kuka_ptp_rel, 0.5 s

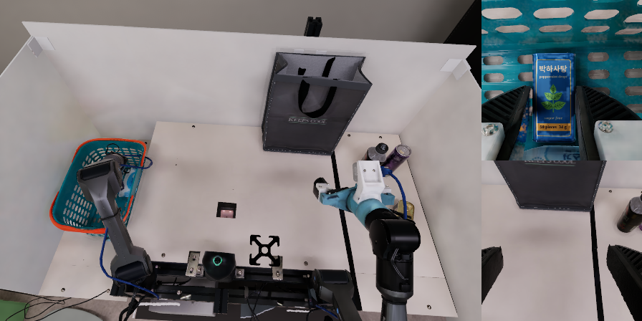R joints 1 41 -67 1 70 -1, 207 -276 467, 77 5 -64, 6 -100 0, 96. L joints 23 134 -78 40 35 -97, 360 540 25, -1 40 -92, 100 -4 -3, 39. Camera -131 -11 1084, 53 0 -85, 5 -100 3

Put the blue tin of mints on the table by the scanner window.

L: PTP_REL {A1 -1.67, A2 -16.90, A3 2.60, A4 -8.80, A5 10.46, A6 15.06}
L: GRIP(0.0)
